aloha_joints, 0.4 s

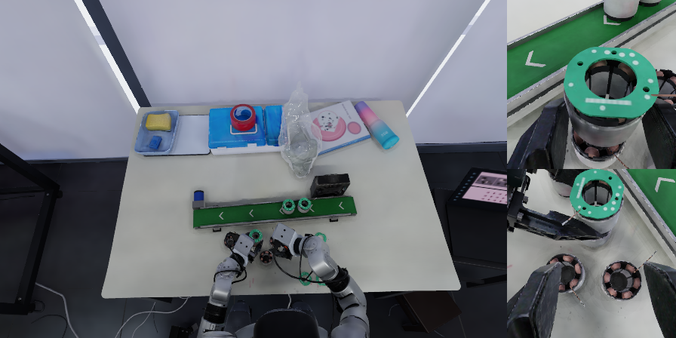R joints -39 -23 25 -22 1 77 49, 289 -2 118, 29 63 -72, 91 -42 -1, 53. L joints -6 14 -10 -17 -2 36 -25, 314 62 73, 74 -52 -43, -57 -82 1, 43. Camera 51 51 1084, 46 1 -89, 0 -100 -2
[-0.098, 0.251, -0.182, -0.303, -0.037, 0.627, -0.444, 0.54, -0.678, -0.398, 0.441, -0.382, 0.024, 1.338, 0.860, 0.66]

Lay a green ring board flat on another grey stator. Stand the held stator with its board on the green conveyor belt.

[-0.452, 0.190, -0.186, 0.138, -0.032, 0.547, -0.461, 0.40, -0.209, -0.680, 0.181, -0.366, 0.077, 0.816, 0.979, 0.68]
